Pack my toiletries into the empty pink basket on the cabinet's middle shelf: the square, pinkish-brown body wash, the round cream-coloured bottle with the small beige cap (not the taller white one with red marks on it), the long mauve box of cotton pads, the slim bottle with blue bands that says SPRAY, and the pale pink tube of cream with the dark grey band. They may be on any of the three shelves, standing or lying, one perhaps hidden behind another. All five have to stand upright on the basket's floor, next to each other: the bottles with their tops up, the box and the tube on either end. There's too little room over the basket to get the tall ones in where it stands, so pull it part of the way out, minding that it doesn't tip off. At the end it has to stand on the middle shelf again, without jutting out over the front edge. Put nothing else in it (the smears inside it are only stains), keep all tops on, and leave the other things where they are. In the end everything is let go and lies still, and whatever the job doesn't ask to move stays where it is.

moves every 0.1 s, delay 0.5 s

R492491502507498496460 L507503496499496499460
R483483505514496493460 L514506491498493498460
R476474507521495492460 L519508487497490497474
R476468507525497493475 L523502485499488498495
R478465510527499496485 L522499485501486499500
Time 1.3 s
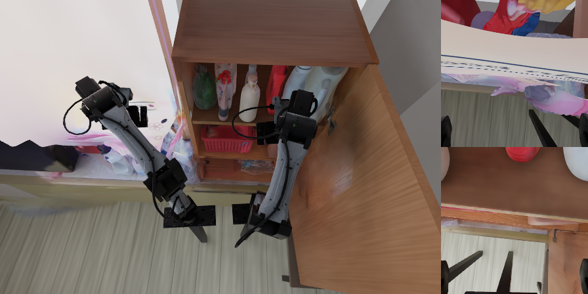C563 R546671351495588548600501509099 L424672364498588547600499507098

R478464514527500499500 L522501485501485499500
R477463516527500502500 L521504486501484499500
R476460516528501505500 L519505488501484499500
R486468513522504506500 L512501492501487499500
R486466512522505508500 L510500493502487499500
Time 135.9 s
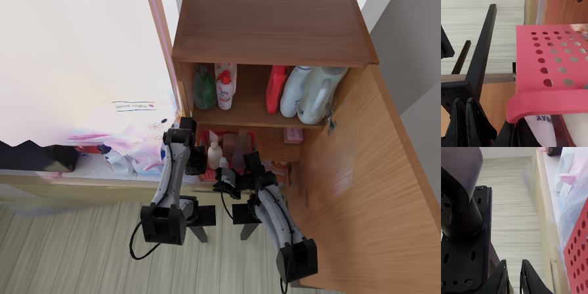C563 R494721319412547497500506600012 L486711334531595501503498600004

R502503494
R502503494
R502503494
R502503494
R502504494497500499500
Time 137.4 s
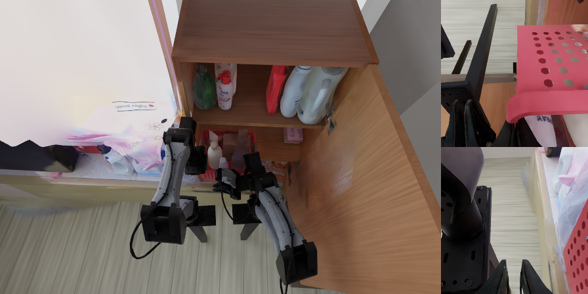C563 R494720318412548498500504600012 L486711333531595500503499600004

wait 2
R499495502500501504500
R498487505501501510500
R497483506502501513500
R496483504502499512500
R496487499501497509500
R496490499502497507500
R497492500501498506500
R497492500501498505500
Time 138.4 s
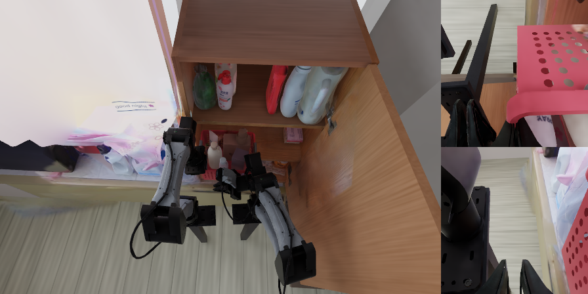C563 R495720319411545501504505600012 L486711333531595500503499600004

R497493500501498505500
R498494500501498504500
R498496501502499503500
R499497502
R499498501
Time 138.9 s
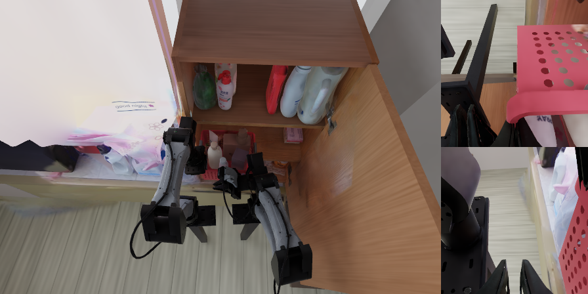C563 R494718319409541500503505600012 L486711333531595500503499600004

hold
hold
hold
R500492501502500506500
R500485502503501512500 L500500502502500500500
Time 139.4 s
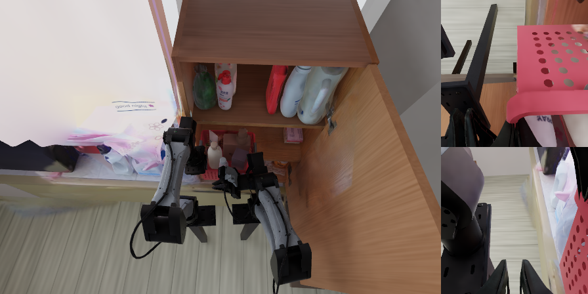C563 R494717319407538499501504600012 L486711333531595500503499600004

R500479502503501517500 L500500502
R499476502505501519500
R499481503505500514500 L500501504
R499487505504500509500 L500501506503500500500
R500493507500500504500 L500501508504500500500
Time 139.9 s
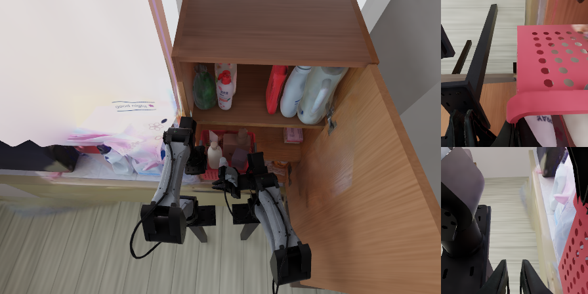C563 R493715319406533500501504600012 L486711334531595500503499600004

R500497509 L500501510505500500500
R501499510 L500501512506500500500
R501501512502502499500 L500501513507500499500
R502502514503503497500 L501501514507499499500
R502503516504503496500 L501501515508499499500
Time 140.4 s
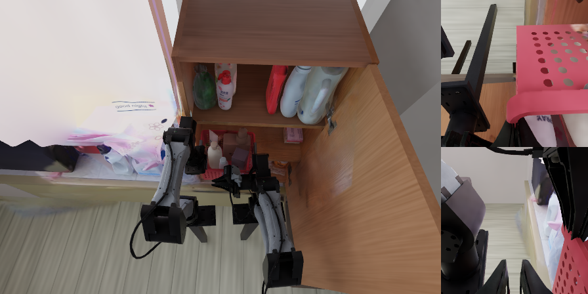C563 R493710320402518502502500600012 L486711334531595500503499600004

R502505518504504495500 L501502516509499499500
R503505519504505494500 L502502517509499498500
R503506521505505493500 L502502517509499498500
R503507522505505493500 L502502519510499498500
R503508523505506492500 L503502519511499498500
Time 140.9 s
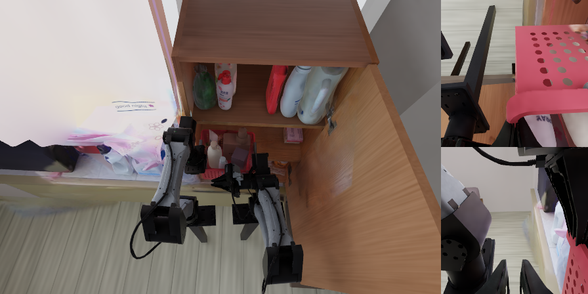C563 R493708319401512498498504600012 L485710334530595501504497600004

R504508523506506491500 L503502519511500497500
R504508523506506491500 L503502519511500497500
R504508524505506491500 L503502520512500497500
R504508524505506491500 L504502520512500497500
R504508523505506491500 L504502520513500497500
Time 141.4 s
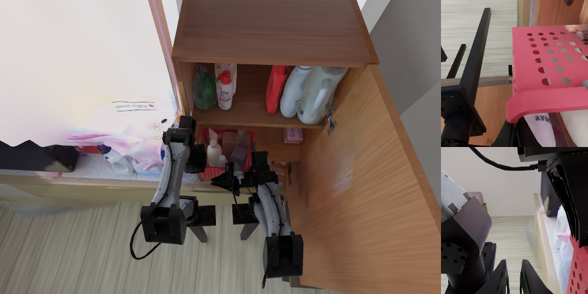C563 R493708320401509496496505600012 L485710336529596505504494600004

R504508524505506491500 L504502521513500497500
R504508524505506491500 L504502521513500497500
R504508525506506491500 L504501521513500497500
R504508525506506490500 L504501521513500497500
R504508525506506490500 L504501522514500496500
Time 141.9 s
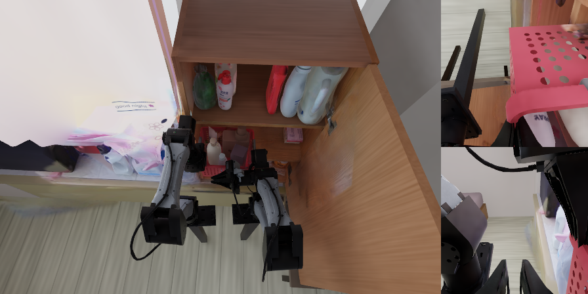C563 R493708322400509496496504600012 L485710338529595508503491599004

R505507525506506490500 L504500522514500496500
R505507526506506491500 L504500523515500496500
R505507526506506491500 L504500524515501497500
R504507525506506491500 L504500524515501497500
R504507525506506491500 L504500524515501497500
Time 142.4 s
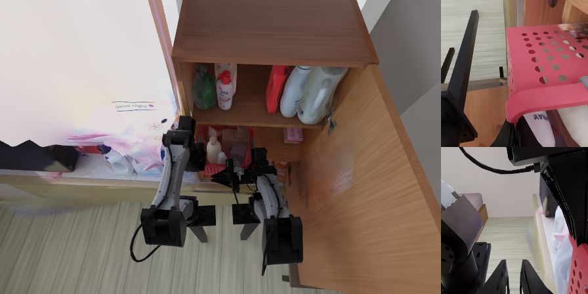C563 R493709324400509496497505600012 L485711339529595512503486599004

R504507526506506491500 L504500525516501497500
R505507527506505491500 L504500526516501497500
R504507525506505491500 L504500525515501498500
R504507524505505491500 L504500524514501498500
R504507520506505490500 L503500521512501498500
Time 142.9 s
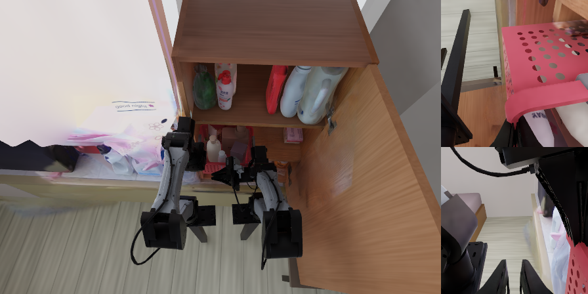C563 R493709326400509497497505600012 L485711341530594517503482598005

R504507520506505491500 L503500521512501498500
R504507520506505491500 L503501521512501498500
R504507520506505491500 L504501521512501498500
R504507520506505491500 L503500521511501498500
R504507520506505491500 L503500521509501498500
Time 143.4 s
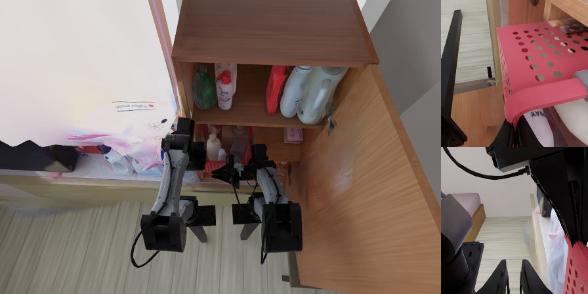C563 R493709328400509497497505600012 L485711342530593521502477597005

R504507520506505491500 L503500520508501498500
R504507520506505491500 L503500520508501498500
R504507520506505491500 L503500520508501498500
R504507520506505491500 L503500520508501498500
R504507520506505491500 L503500520508502499500
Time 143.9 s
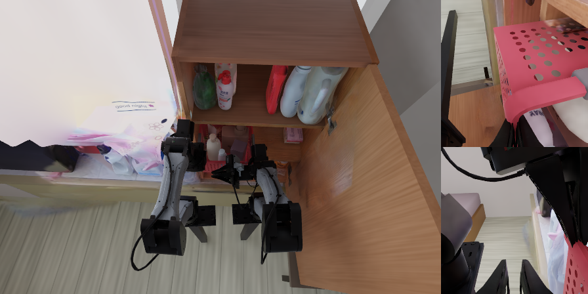C563 R493709328400509497497505600012 L485711342530592524502474597005

R500500500500500500500 L500500500500500500500
hold
L500500501500500500505
hold
L500500501500500500524
L500500501500500500524
L500500501500499500515
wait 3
R502498500496503497500 L498490499
R504496499491507494500 L496481497
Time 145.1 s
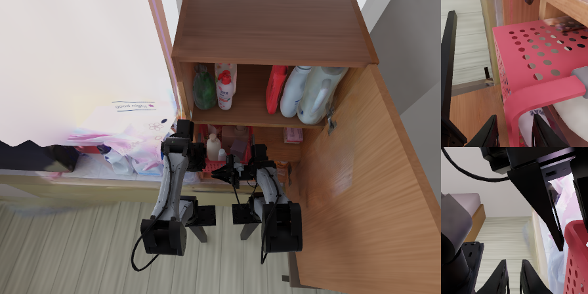C563 R493709328400509497497505600012 L485711342531592524504474596028

R507493501488512490500 L496474492501501501500
R509491503486516488500 L496470487502503502500
R512492509485521486500 L501482480502510506500
R514491515487524486500 L506492475503516510500
R517490519491526486500 L508501475505520513472
R519490522494528487500 L505507477506521515472
R521490524496529489500 L500514481506519517490
R523489525498530490500 L499517485507519518500
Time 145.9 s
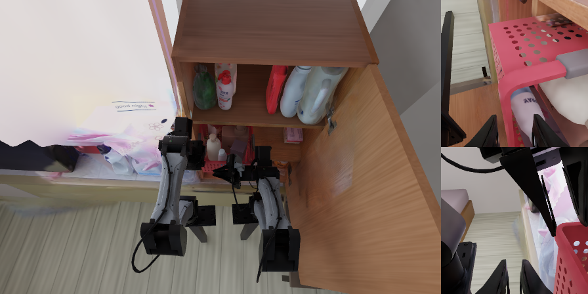C563 R495705329402516510510504599012 L484705341531592526505471596028

R525487527500531492500 L498518491509518518500
R528483528503532493500 L498517496512517517500
R531481529506532495500 L499516503515516516500
R533478530507533496500 L501514508518515515500
R536478530508534498500 L502513513520514514500
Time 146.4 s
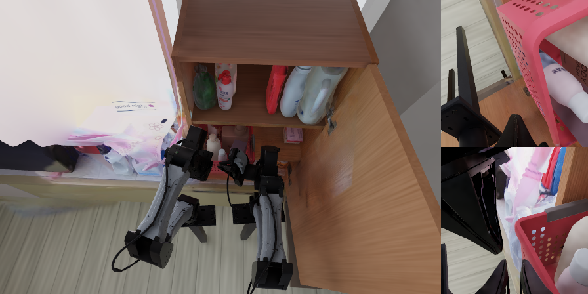C563 R500701335411528537539503592012 L491707331527594523538468587000

R537477529508534499500 L503512516522513512500
R540479528508534500533 L505510519524511511500
R542482528507535501533 L506509520526510510500
R545483527507535502518 L508506522528509509500
R547485527507535503500 L509504523529507508500
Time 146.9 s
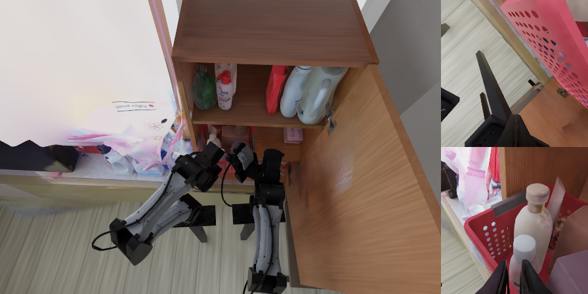C563 R509698344430532564567498574012 L493715327517595528567468567000

R546489526507534504500 L510501524529505506500
R545490525507532505500 L510499524528503504500
R538489520508528504500 L507496523525500502500
R528486514508520503500 L508496522526500501500
R520486509507514502500 L509496521528500501500
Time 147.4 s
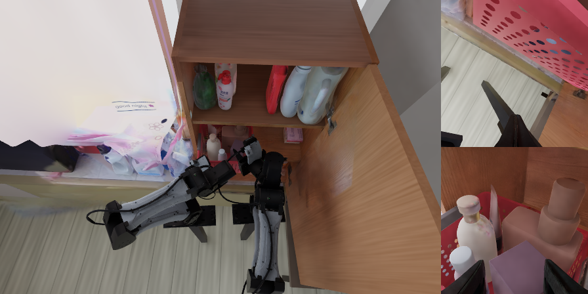C563 R520695352455529585588496548045 L497723328514588546584465541000

R513486506507510501500 L507495518523499501500
R510488504506508500500 L507492518524498499500
R510489504505507500500 L507489519524497498500
R509490503505506500500 L506492517524497498500
R507491502505505500500 L506490517526496498500
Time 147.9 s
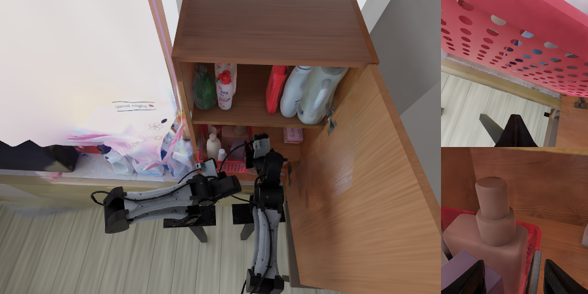C563 R530695358476526593597499525045 L500727332516575565590462522000

R504494502503503500500 L506488517529495497500
R503496501502502500500 L504486515525495496500
L502483514527494494500
L501480514529493492500
L500482511524493494500
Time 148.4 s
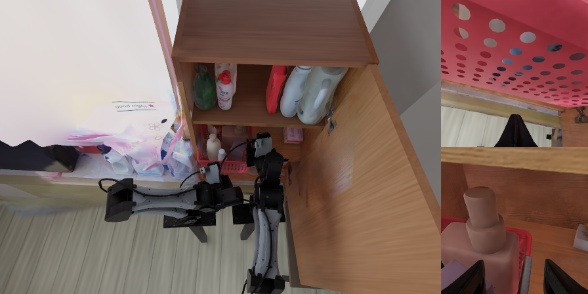C563 R532693359481523595598498520045 L503729336516560578592461510000

L499483509518494494500
L501481507513495493500
L499484505510496495500
L498486504508496498500
L497488504507497499500
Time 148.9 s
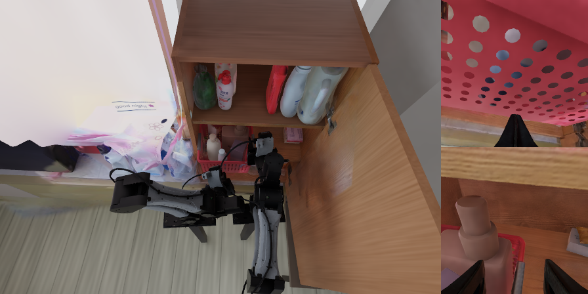C563 R533692359483521596598498518045 L504730339515539591592461502000

L498490503506497499500
L499492503504498499500
L499495502503499500500
L500497501
hold
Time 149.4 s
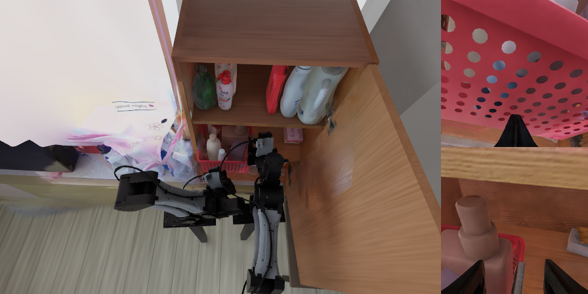C563 R533692359483521596598498518045 L504727340514532594590457501000

hold
hold
hold
L500501504
L500501509
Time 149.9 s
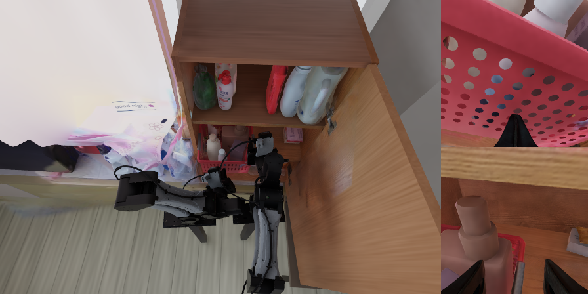C563 R533692359483521596598498518045 L504725340513527595589455501000

L501502511
L504503510498501500500
L505503509
L505503510497500498500
L504504511497500497500
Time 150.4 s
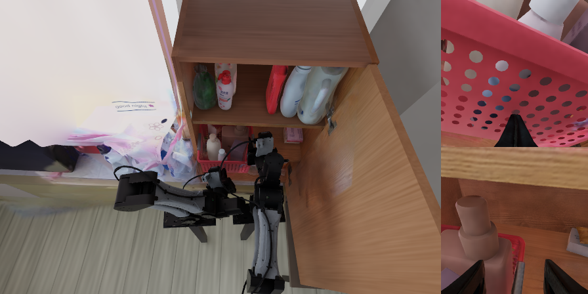C563 R533692359483521596598498518045 L503725342512526596590456501000

L504504511497500497500
L500500500500500500500
L500500500
L499500494
L498501494
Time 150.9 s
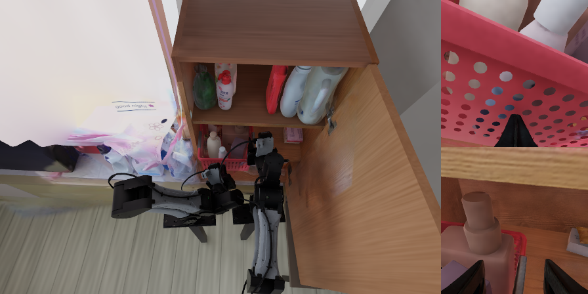C563 R533692359483521596598498518045 L504724345511526596589455502000

L499501496
hold
L502497500
L502497500
L502497500
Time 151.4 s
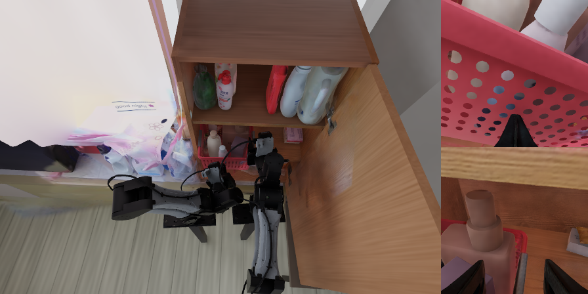C563 R533692359483521596598498518045 L503725344511526596591458501000

L503497500
L503498500
L502499499
hold
hold
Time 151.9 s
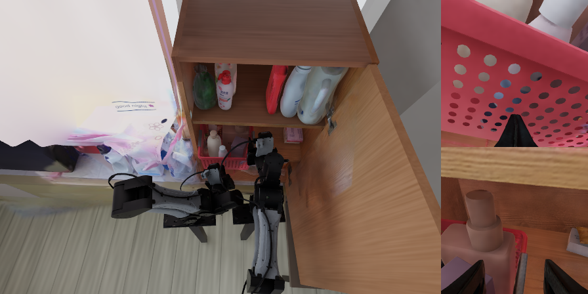C563 R533692359483521596598498518045 L502725344510526596591458502000

hold
hold
L500500502
L500500504500500499500
L501500505
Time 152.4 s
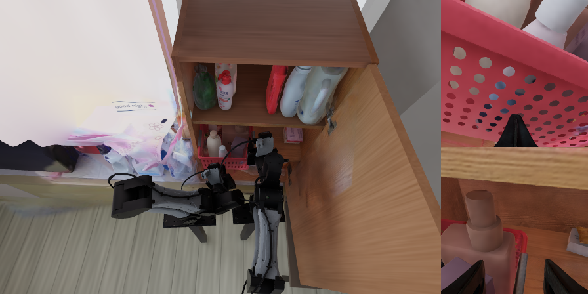C563 R533692359483521596598498518045 L503724344511526596590456502000

L501502506
L501503505499500500500
L501505504
L501507504
L502506505498502499500
L502506506498501498500
